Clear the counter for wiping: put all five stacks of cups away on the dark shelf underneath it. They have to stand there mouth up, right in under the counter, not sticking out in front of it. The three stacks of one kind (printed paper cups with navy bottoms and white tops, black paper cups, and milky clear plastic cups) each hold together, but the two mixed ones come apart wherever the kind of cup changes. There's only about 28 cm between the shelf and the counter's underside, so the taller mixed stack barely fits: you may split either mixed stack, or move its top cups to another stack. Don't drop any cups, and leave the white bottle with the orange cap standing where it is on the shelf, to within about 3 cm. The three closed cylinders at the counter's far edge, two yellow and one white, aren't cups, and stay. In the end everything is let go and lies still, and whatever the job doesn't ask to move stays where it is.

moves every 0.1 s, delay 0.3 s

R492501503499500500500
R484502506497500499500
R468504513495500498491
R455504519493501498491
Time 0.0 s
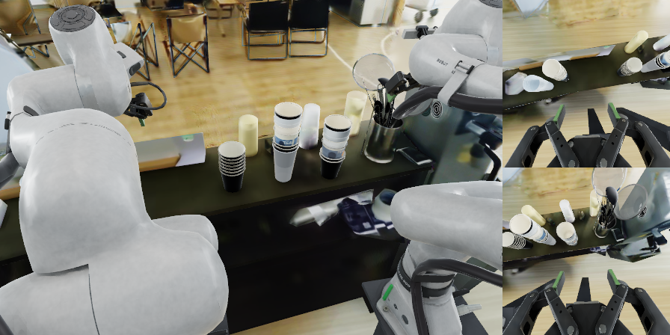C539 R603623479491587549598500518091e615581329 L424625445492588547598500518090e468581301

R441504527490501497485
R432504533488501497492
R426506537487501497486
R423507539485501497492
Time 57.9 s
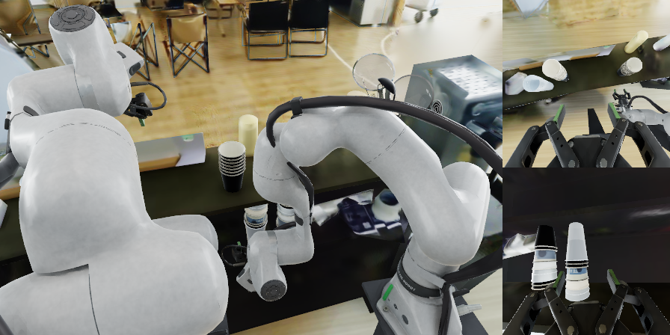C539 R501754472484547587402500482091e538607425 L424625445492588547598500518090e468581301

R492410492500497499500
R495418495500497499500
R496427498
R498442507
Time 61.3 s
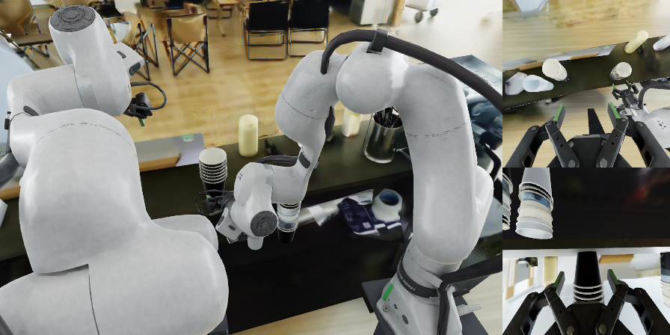C539 R476708479464547580409500459091e558576419 L424625445492588547598500518090e468581301

R486504526
R487504522
R490503513
R493502507
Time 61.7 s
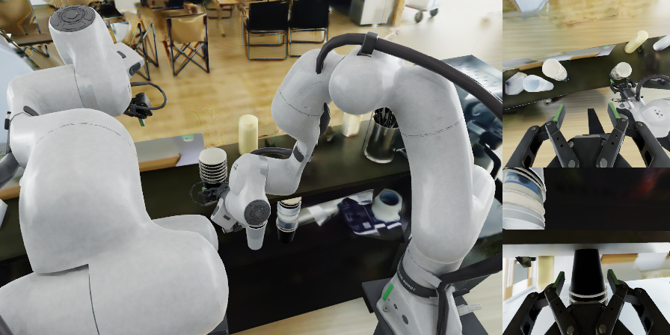C539 R472708489464547580409500459091e557579422 L424625445492588547598500518090e468581301

R496502503
R498501501
hold
hold
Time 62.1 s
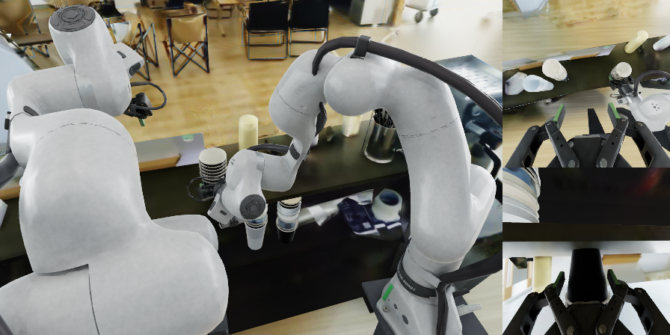C539 R470708492464547580409500459091e556581424 L424625445492588547598500518090e468581301

hold
R499500501500500500460
R499500501500500500460
R499500500500500500460
R499501500500500500460
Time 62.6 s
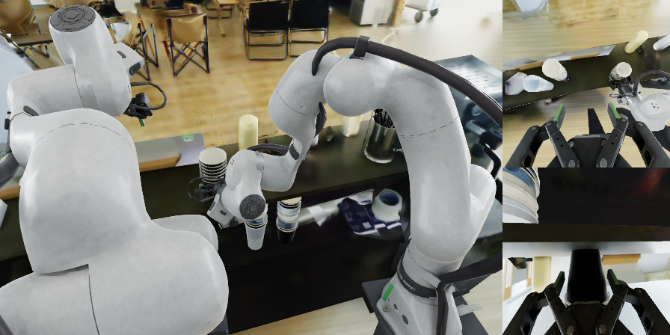C539 R470708492463547580409500458087e556581424 L424625445492588547598500518090e468581301

R500501500500500500460
R500501500500500500460
R500501500500500500460
hold
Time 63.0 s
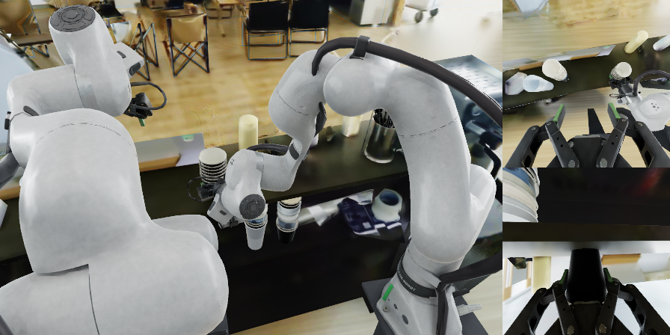C539 R470708492463547580409500458074e556581424 L424625445492588547598500518090e468581301

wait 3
R501493498
R502485496
R505477488
R508470481
R516470467
R523473456
R531478442
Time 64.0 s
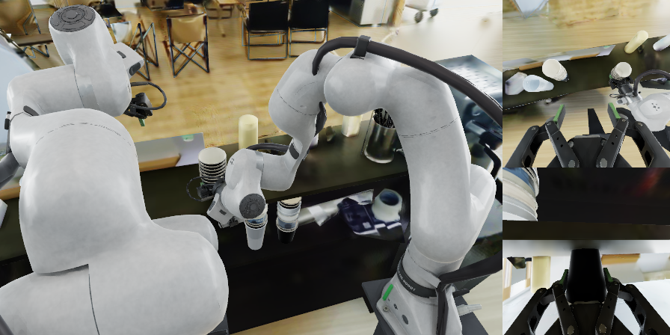C539 R469707491463547580409500458074e557579423 L424625445492588547598500518090e468581301

R537480434
R539482435503502501490
R539483438503503502490
R535490451504503503490
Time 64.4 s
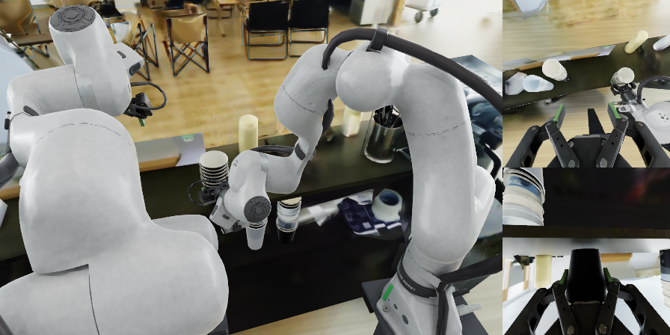C539 R474705478462550578410501456074e560574418 L424625445492588547598500518090e468581301

R531497462504504503490
R525511475504504503490
R520523484503504503490
R514542491503504503490
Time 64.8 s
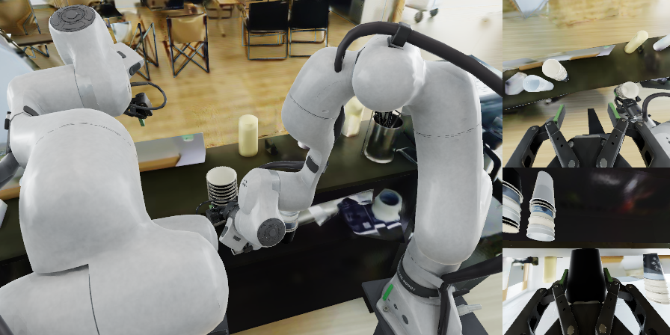C539 R481706461462550578410501456074e561571412 L424625445492588547598500518090e468581301

R509558494502504503490
R504570496502503503490
R500576497502502503490
R498578499503502503490
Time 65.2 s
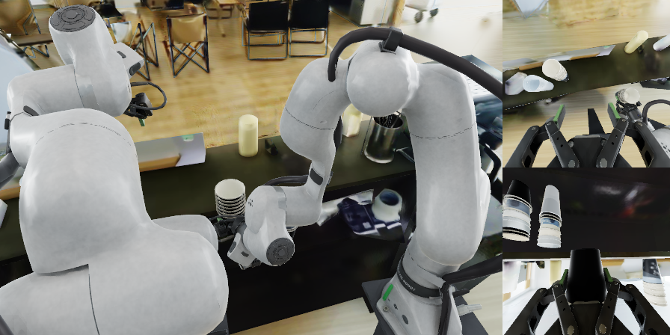C539 R487716456464550579409502458074e555576412 L424625445492588547598500518090e468581301

R497579500503502503490
R497578501503502503490
R496577501503502504490
R496576501503502504490
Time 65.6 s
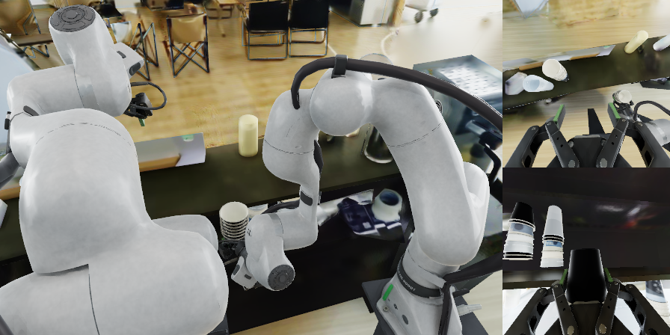C539 R489739455465550579409502459074e543592418 L424625445492588547598500518090e468581301

R496576501503502504490
R496570501504502504490
R495564501504502504490
R494550504504501504490
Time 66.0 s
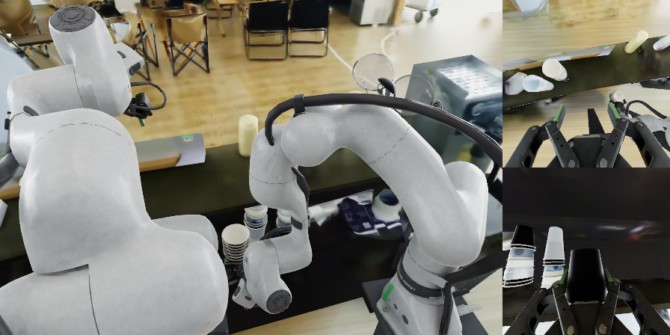C539 R490763454467551579408502460074e533613421 L424625445492588547598500518090e468581301

R492539507504501504490
R488523517503500504490
R485512525503500504490
R485503527503500504490
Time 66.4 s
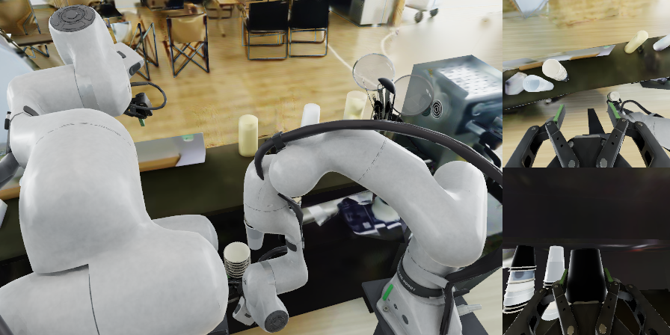C539 R490782454468551580408503461074e530631421 L424625445492588547598500518090e468581301

R487499525501500503490
R491498515
R495497508
R498497503
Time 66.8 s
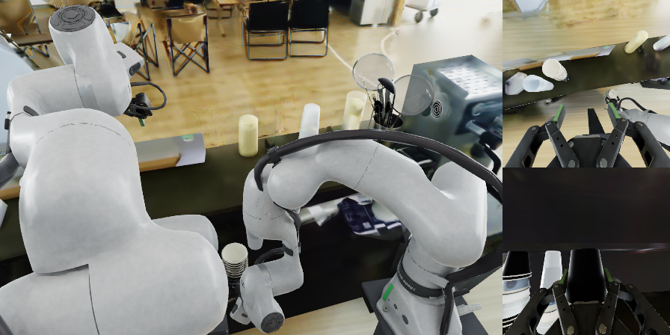C539 R486785461467547581408501461074e530637421 L424625445492588547598500518090e468581301

R499498500
R499498500
R499497500
R499497500
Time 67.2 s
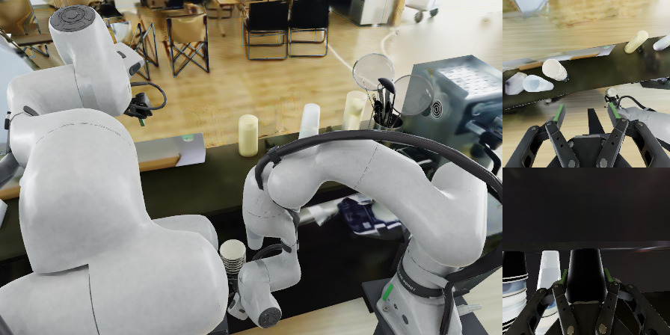C539 R485786463466548581408501461074e530638422 L424625445492588547598500518090e468581301

R499497500
R499497501
R498497501
R499497501
R499497500
R499497500
R496497509
R493498517
R487499532
R482501545
R478504555
R476507560
R477509557
R479510551
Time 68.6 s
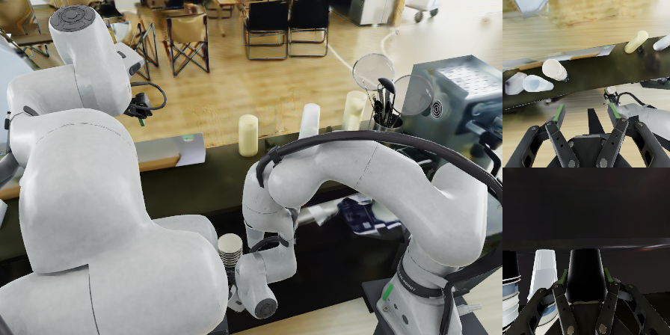C539 R481785474466547581408500461074e532639425 L424625445492588547598500518090e468581301

R482511537
R485512526
R487512517
R489512513
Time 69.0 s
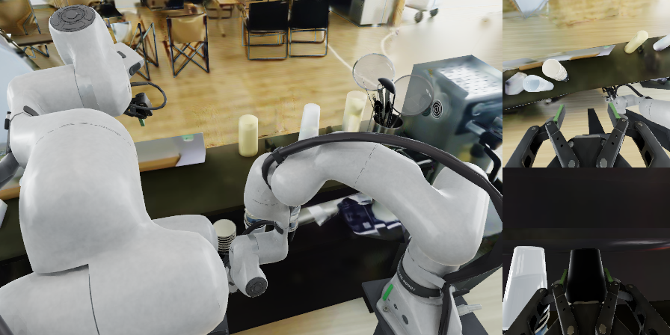C539 R475787490466548581408500462074e535644430 L424625445492588547598500518090e468581301

R492508508
R494505505
R496502503
R498502502
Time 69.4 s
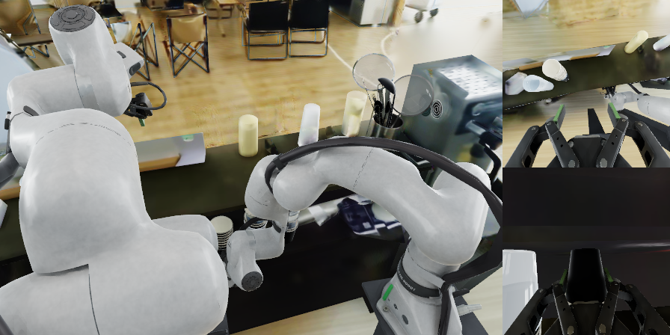C539 R472790495466548581408500462074e536649431 L424625445492588547598500518090e468581301

R499502501
R499502501
R500502500
R500502500
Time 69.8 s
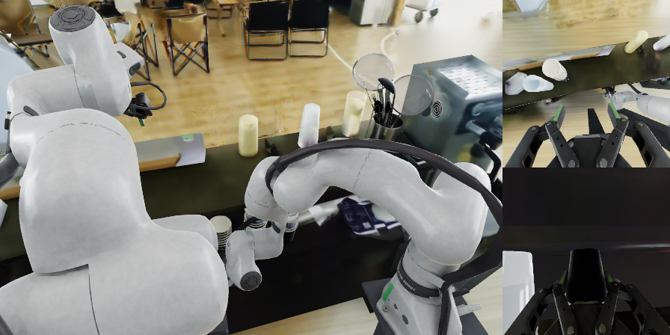C539 R472790495466547581408500461074e536650431 L424625445492588547598500518090e468581301

R500502500
R500502500
R501502500
R501502499
R501502499
R501502499
R501502499500500500516
R501502499500500500516
R501502499500500500516
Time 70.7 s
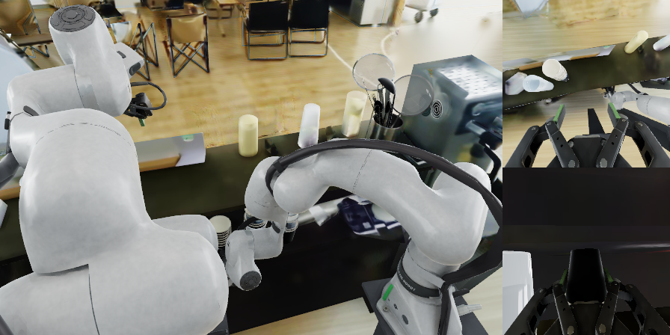C539 R471790496466547581408500461074e536651431 L424625445492588547598500518090e468581301

R500501500500500500510
hold
R499498501
R499498501
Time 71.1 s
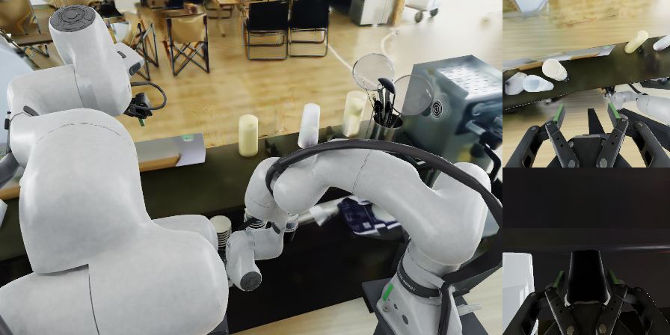C539 R472791495466547581408500461090e536651431 L424625445492588547598500518090e468581301

R499498500
R499498500
R499498500
R499498500
R499498500
R503497493
R506497485
R512495470
R516492457
R522485444
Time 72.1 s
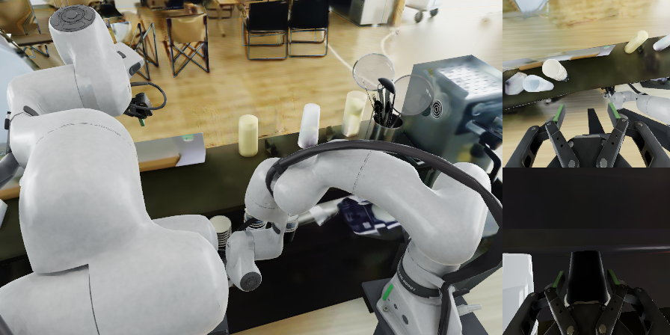C539 R472791495466547581408500461090e536651430 L424625445492588547598500518090e468581301

R526480436
R527476439502502502500
R527474445502503501500
R523474459502503502500
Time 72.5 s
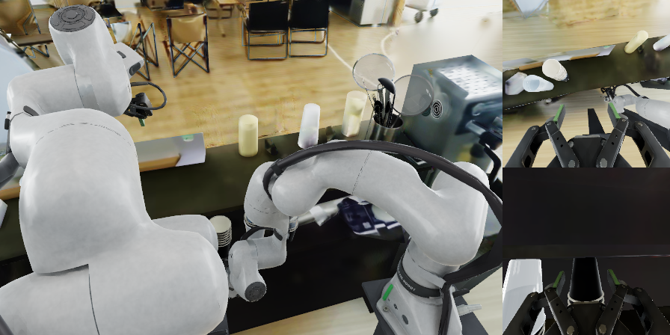C539 R476794482465549580409501459090e534649427 L424625445492588547598500518090e468581301

R520475471502503502500
R515478485502503502500
R512480494502503502500
R509482498502503502500
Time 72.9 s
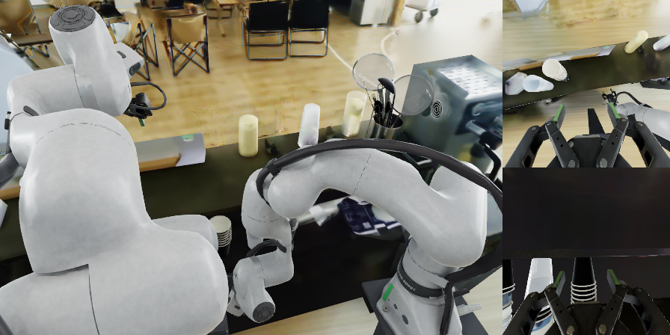C539 R481792467465549580409501459090e531644422 L424625445492588547598500518090e468581301

R508483499502503502500
R507484499502503502500
R507485500502503502500
R506485500502503502500
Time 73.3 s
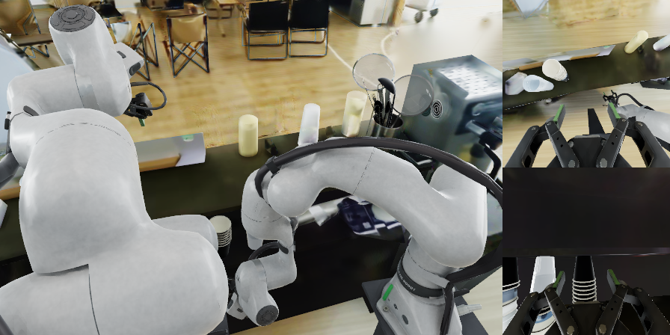C539 R482791465465549580409501459090e530642421 L424625445492588547598500518090e468581301

R506485500502503502500
R506485500502503502500
R506485500502503502500
R507485500502503502500
R505487498501503502500
R503490497
R502493497
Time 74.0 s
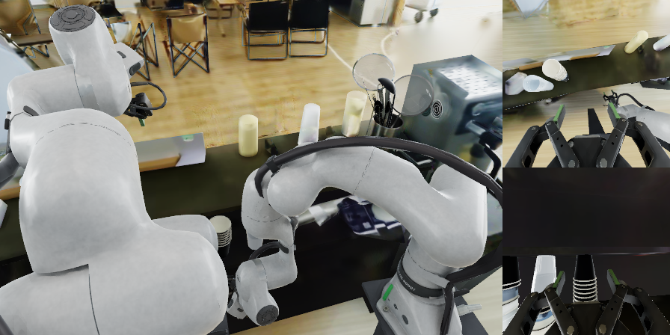C539 R483789466466548581408501460090e530642421 L424625445492588547598500518090e468581301

R502495498
R502496498
R501496498
R501496498
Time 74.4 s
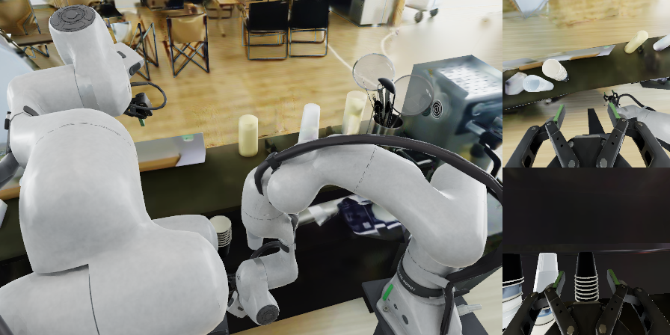C539 R484788466466548581408501461090e530640421 L424625445492588547598500518090e468581301

R500497499
R500498499
hold
hold
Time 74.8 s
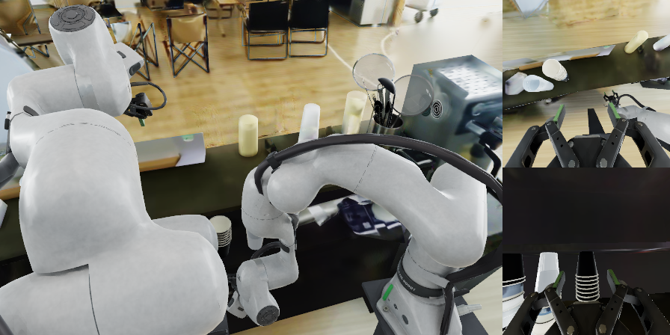C539 R484787465466548581408500462090e530640421 L424625445492588547598500518090e469581302

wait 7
L499502500500499499500e501498502
L497507500498496496500e504494506
L494515500497492491500e508487514
L490524501495486485500e513479525
L485533501493479478500e517471537
L480541501491473473500e518464548
L476546502490468469500e515458560
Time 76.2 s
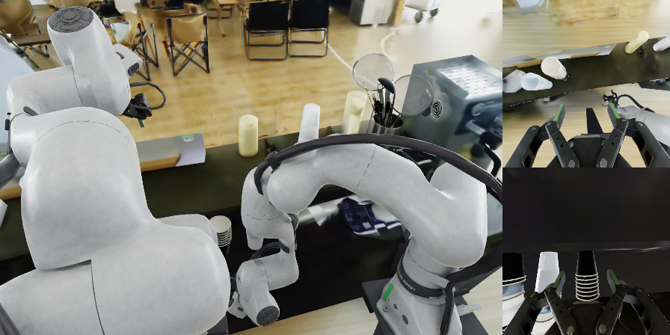C539 R484787465466547581408500462090e530639421 L424627445494589546597495522090e470579304

L472550503490464465500e509456570
L468551504490459462500e501455578
L463552504491455459500e491456585
L457553504492451457500e479460588
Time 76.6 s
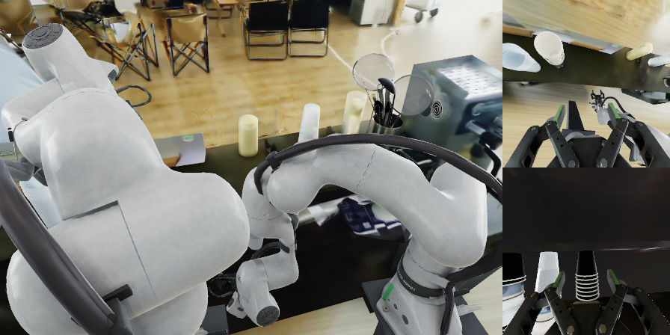C539 R484787465466547581408500462090e530639421 L418640444510591540581470550090e474571317

L452553502494448455500e466465589
L447554500495446454500e453472585
L441554497497444454500e440479579
L437554494499443454500e430487570
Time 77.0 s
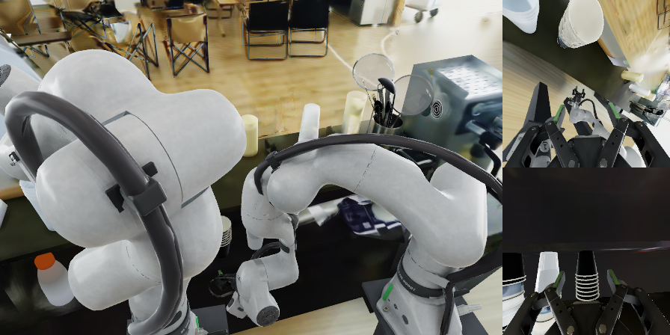C539 R484787465466547581408500462090e530639421 L407656443528585545530448580090e472560338

L433554489502443455500e423495559
L432555483504444457500e418503547
L432555477505445460500e417509534
L434554472506448463500e419515522
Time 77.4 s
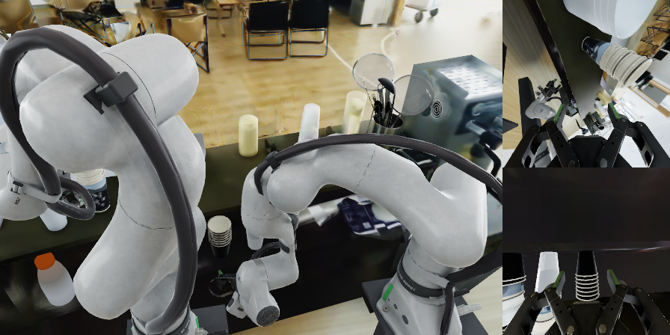C539 R484787465466547581408500462090e530639421 L391672439532570564457450575090e456555357

L439551468507451466500e424519512
L444547465507456470500e431521503
L452543466507461474500e440521497
L461536470507467478500e451520493
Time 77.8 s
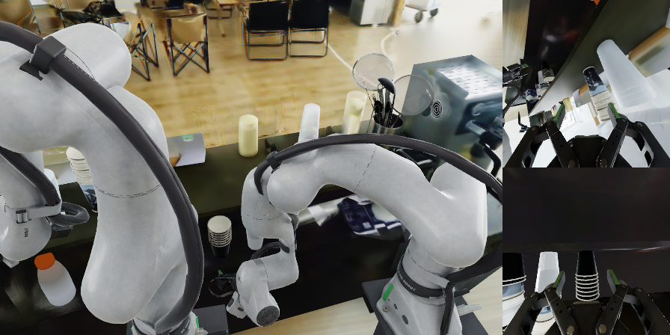C539 R484787465466547581408500462090e530639421 L372688430515555582410473534090e435557365

L470529477506474483500e462517493
L480519486504482488500e475512494
L487510494502490493500e486507496
L493503500501494496500
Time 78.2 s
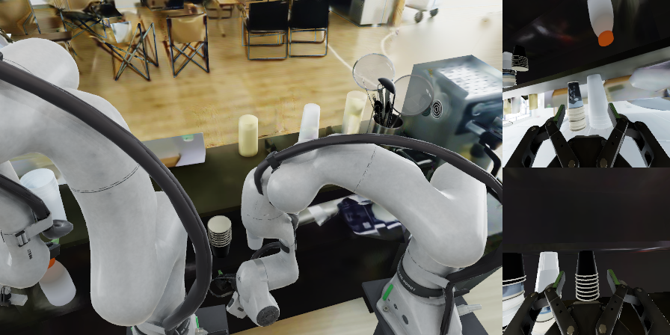C539 R484787465466547581408500462090e530639421 L360700419495548587400494498090e420562365

L495499502501496498500
L496499501501497499500
L497499500
L497499499
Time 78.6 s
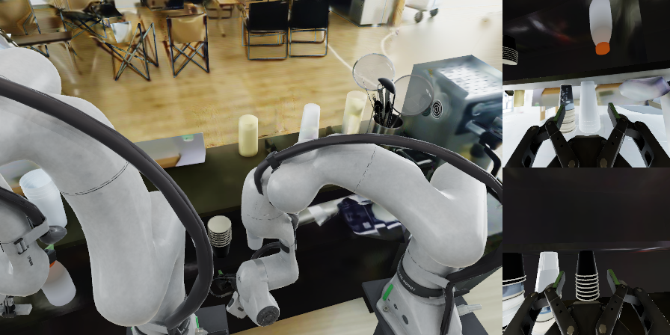C539 R484787465466547581408500462090e530639421 L358703417492547588400499491090e416564364

L498500499
L498500499
L498500500
hold
hold
hold
L498500500
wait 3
